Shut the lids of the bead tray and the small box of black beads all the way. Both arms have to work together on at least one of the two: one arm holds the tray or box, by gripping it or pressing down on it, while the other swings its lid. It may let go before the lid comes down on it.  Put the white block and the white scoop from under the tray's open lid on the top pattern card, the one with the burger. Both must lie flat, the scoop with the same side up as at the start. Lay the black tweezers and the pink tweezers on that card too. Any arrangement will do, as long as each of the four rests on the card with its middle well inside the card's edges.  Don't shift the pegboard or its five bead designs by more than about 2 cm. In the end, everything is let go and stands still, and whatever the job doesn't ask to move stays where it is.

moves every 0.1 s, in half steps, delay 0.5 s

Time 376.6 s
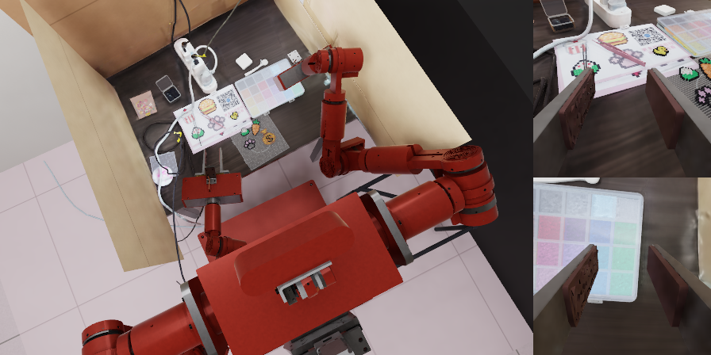C581 R520767372486592536586493551036e545738295 L460772312491543590599498510038e455759179

R416492481492506512500e489480517
R416494477488508510500e491478518
R417496470488510507500e489474522
R421498466488512505500e490474520
R426502460487514505500e490472520
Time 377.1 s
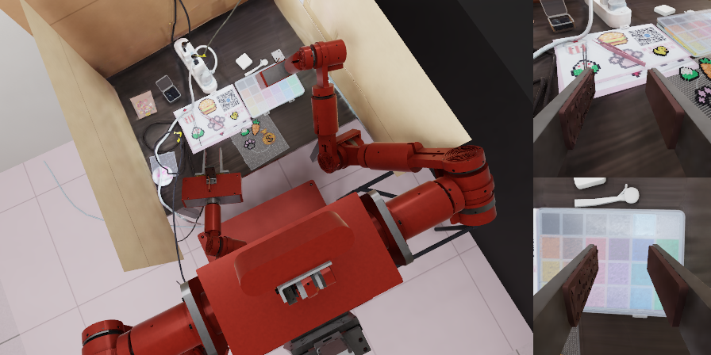C581 R505765370480593532588502548036e543734298 L460772312491543590599498510038e455759179

R435506459486516502500e489472522
R445510458487518500500e489470522
R456514458487520496500e490470520
R466518461487522494500e490466520
R476518466490524493500e491470518
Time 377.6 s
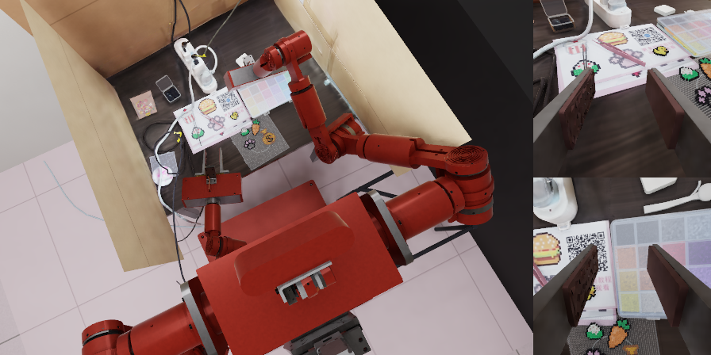C581 R483765362476594524592514537036e540728303 L460772312491543590599498510038e455759179

R489522468489526490500e494470517
R499522475491528491500e495472515
R505522480494528490500e496474513
R510522485495526488500e494472513
R514520489496526489500e495474511
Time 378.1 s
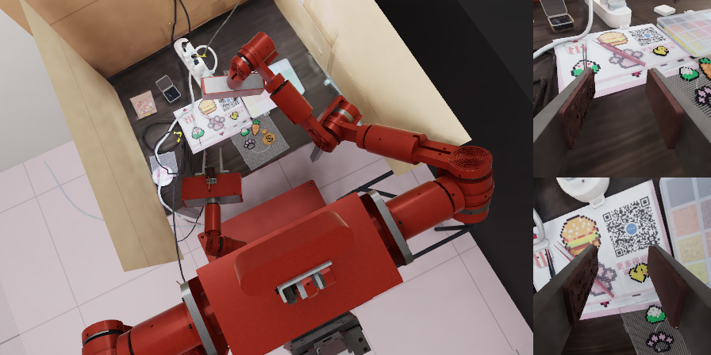C581 R470769351482597516598515515036e538720308 L460772312491543590599498510038e455759179

R516516494498524490500e496480509
R515514496499520493500e496482507
R513510500501518494500e497488505
R511508501500514496500e498490504
R506502501499506497500e499494502
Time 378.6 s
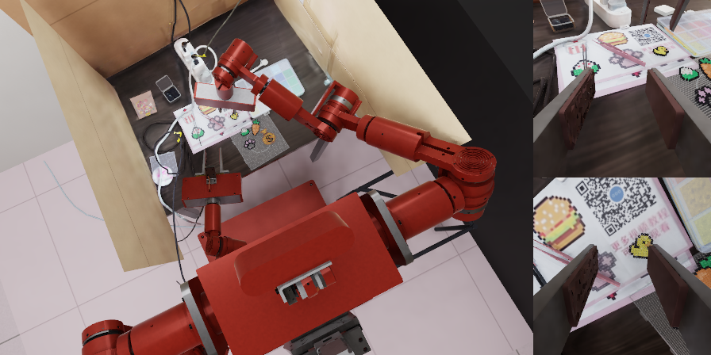C581 R471775344495599511599506488036e536713312 L460772312491543590599498510038e455759179

Re500498500
hold
hold
hold
hold
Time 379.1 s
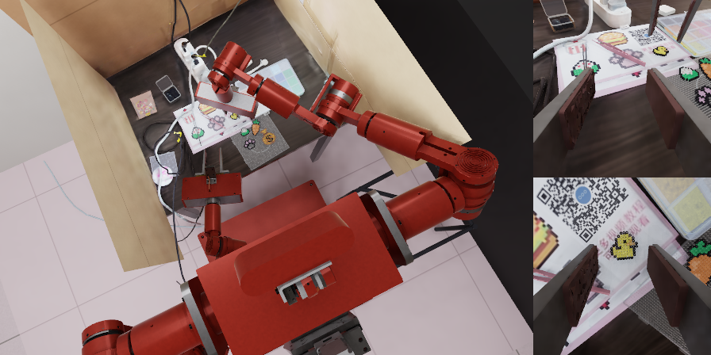C581 R475778343503599511596500472036e536709314 L460772312491543590599498510038e455759179

R499516502500494500500e502508496
R501548507497482501500e502520492
R503552508497480501500e503524490
R502526501497490501500e503512495
R500506500
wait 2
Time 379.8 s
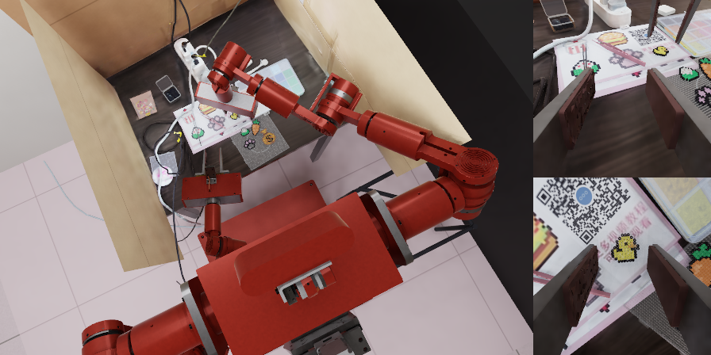C581 R474781344502599511597500476036e536709314 L460772312491543590599498510038e455759179

hold
hold
hold
hold
hold
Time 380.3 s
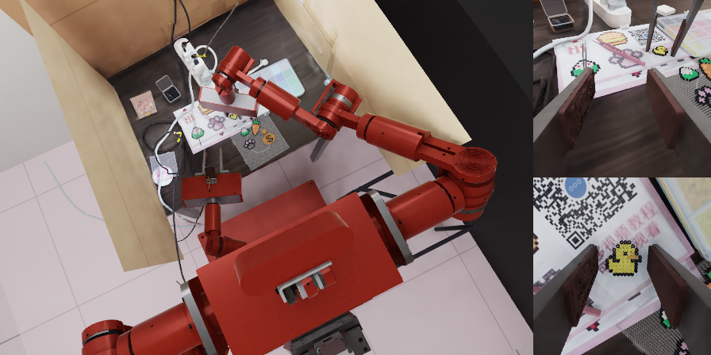C581 R475786345502600509598500483036e536711313 L460772312491543590599498510038e455759179

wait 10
R500500500500500500495
R500500500500500500495
R500500500500500500495
R500500500500500500495
R500500500500500500495
R500500500500500500495
R500500500500500500495
R500500500500500500495
R500500500500500500495
R500500500500500500495
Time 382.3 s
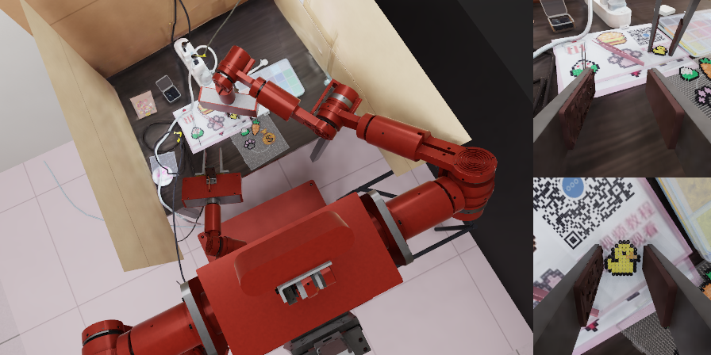C581 R475786345502600509598500483028e536711313 L460772312491543590599498510038e455759179

R500500500500500500508
hold
hold
hold
R500486500e498498499
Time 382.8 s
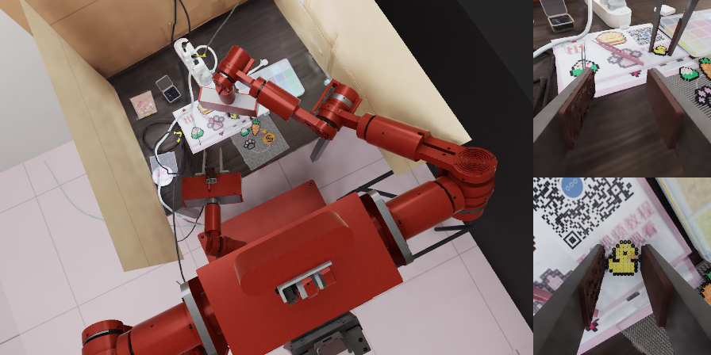C581 R475786345502600509598500483026e536711313 L460772312491543590599498510038e455759179

R500462500e497492501
R500460500e498490504
R500480500e499494502
R500496500
hold
hold
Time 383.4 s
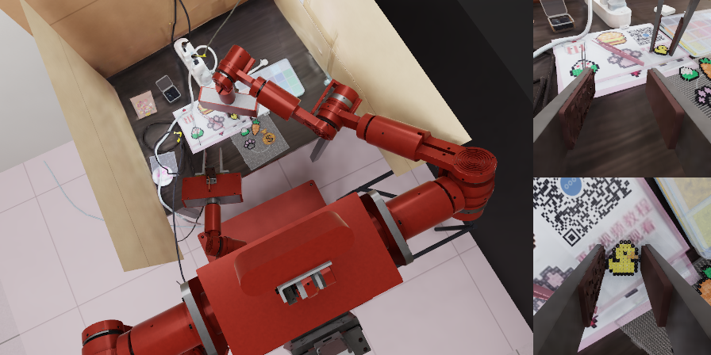C581 R475784344502600509598500483026e536711313 L460772312491543590599498510038e455759179

hold
Re500502500
R501498498500494500500e502508496
R502498496500484500500e504518493
R504498493500478500500e505526489
R506496492501476503500e508534484
R511498492501472503500e510542480
R516498494501470503500e509540478
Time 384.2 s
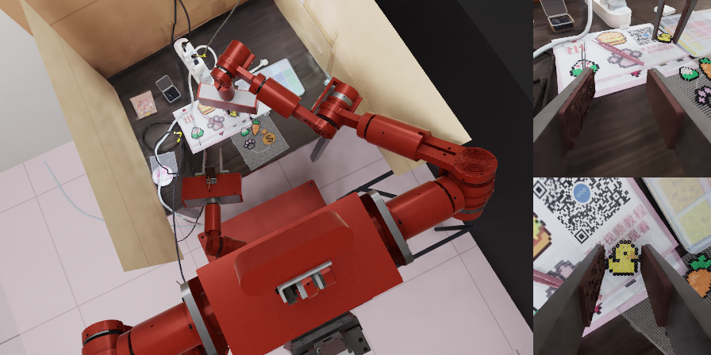C581 R475780345501600509599500484026e536711313 L460772312491543590599498510038e455759179

R524498496499470502500e510540476
R531500495500470500500e510540474
R538500494500472500500e512542470
R546502493501474498500e515540469
R550504493501476498500e515538469
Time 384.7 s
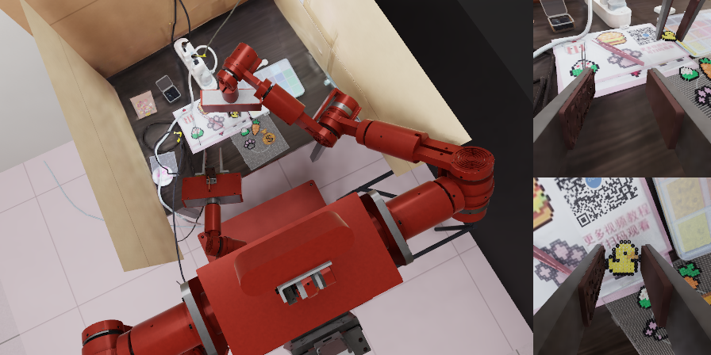C581 R476778343497599510600502508026e538718309 L460772312491543590599498510038e455759179

R550504493500478500500e515536469
R550506493499482497500e513530473
R548506492499484497500e510524474
R539504492499488497500e511520478
R530504493499492497500e508514484
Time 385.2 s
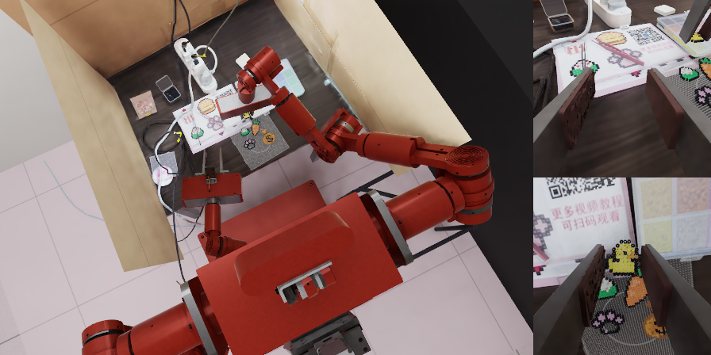C581 R486778342495599510594501535026e541729302 L460772312491543590599498510038e455759179

R518502495e505510489
R507502499e503504495
hold
hold
hold
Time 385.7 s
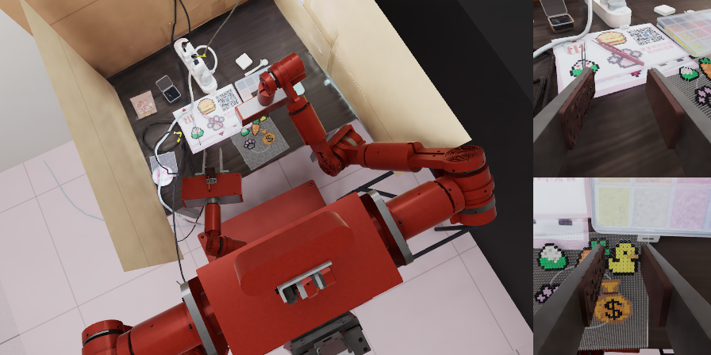C581 R498779341495599509587500550026e544736296 L460772312491543590599498510038e455759179

hold
R500510500e503504495
R502530501e506510487
R502534501e507512486
R501516498e504506493
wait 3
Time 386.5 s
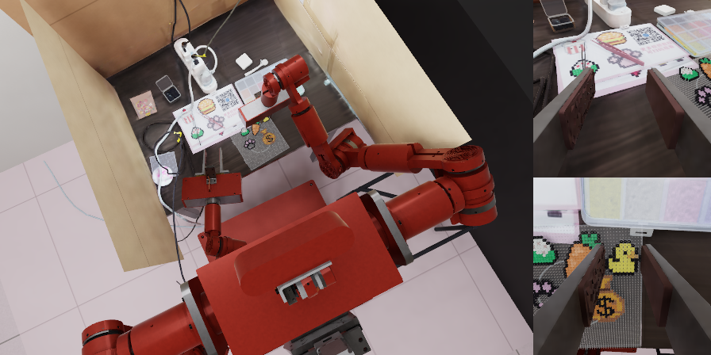C581 R500781341495599509586500550026e545737294 L460772312491543590599498510038e455759179

hold
R500500500500500500514
R500500500500500500509
hold
hold
hold
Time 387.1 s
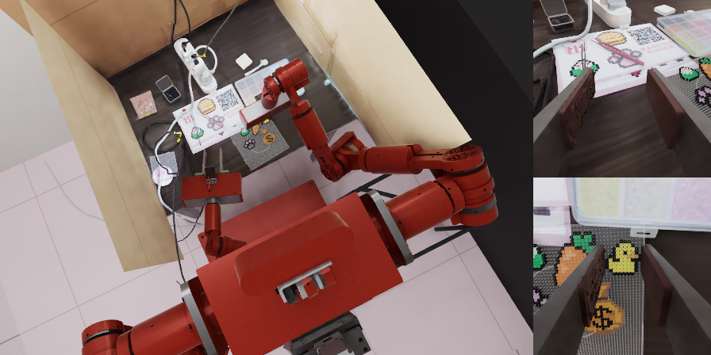C581 R500784340495599509586500550026e545739293 L460772312491543590599498510038e455759179

hold
hold
hold
hold
hold
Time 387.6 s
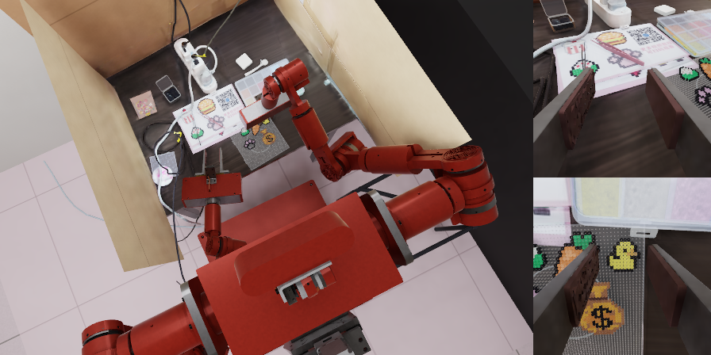C581 R500784340495599509586500550035e545739293 L460772312491543590599498510038e455759179

hold
R500482500504500502500e500500500
R499452502509500504500e498498504
R498448499508500506500e498496504
R498476499e499498502
R501496498
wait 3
R500500500500500500530
R500500500500500500530
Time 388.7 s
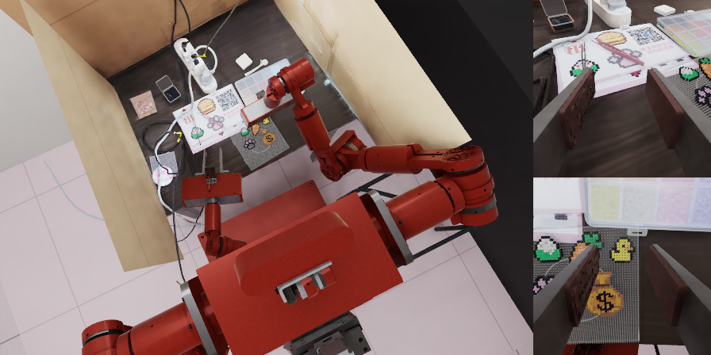C581 R500776341492599513587500550035e545738293 L460772312491543590599498510038e455759179

R500500500500500500515
hold
hold
hold
hold
hold
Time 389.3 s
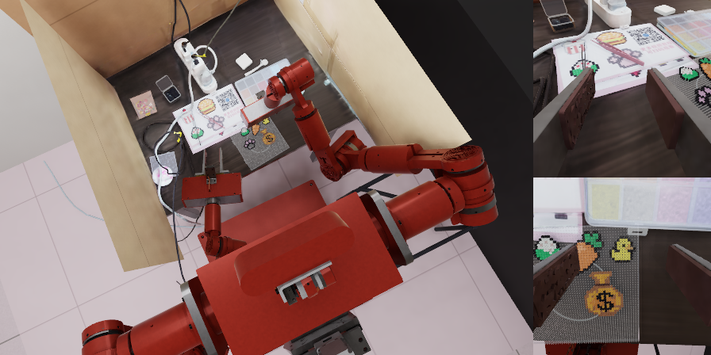C581 R500776340492599513587500550065e545738293 L460772312491543590599498510038e455759179

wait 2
R495500515e496492507
R483498558506498501500e487480522
R471494606513496504500e482464538
R460486636516496508500e476450549
R456480645517494511500e474440554
R451472641518490513500e475434552
R452472617516490512500e478436545
R456472585513492511500e483448534
R471480550507494508500e489466522
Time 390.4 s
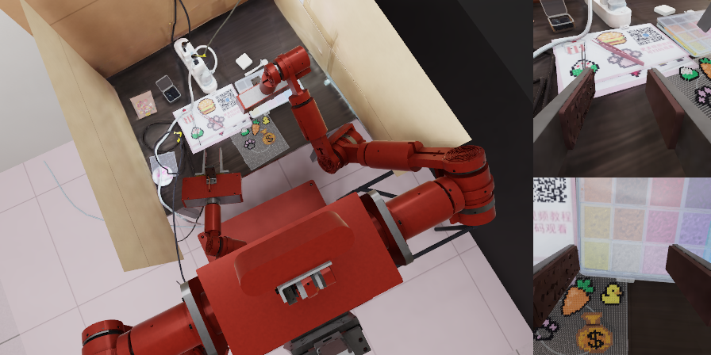C581 R495776356490598519585499552065e543733299 L460772312491543590599498510038e455759179

R491492518e496488507
hold
hold
hold
hold
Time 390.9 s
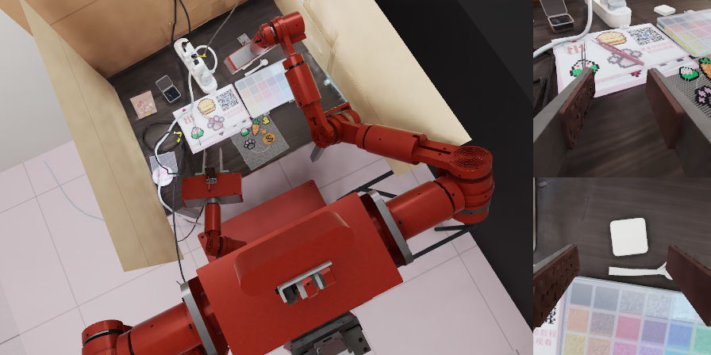C581 R484770386478593531581499559065e537719310 L460772312491543590599498510038e455759179

R503510508e498494504
R507536521497498496500e497484512
R506560529496494494500e493472519
R496566522497488496500e495468520
R485558508497486501500e495472515
R484536501499490502500e497482510
R493512501e498492504
